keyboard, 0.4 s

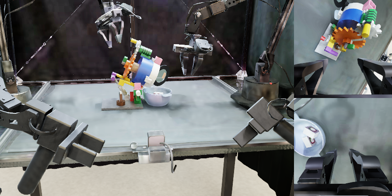R 167 236 1114, -12 99 -3, 98 12 17, 23. L -126 125 1105, 29 93 -21, 57 -35 -74, 58. Camera 369, 0 30 95, 100 0 0

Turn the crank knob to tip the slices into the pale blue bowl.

L> d9 r19 s5 i7 e8 l4
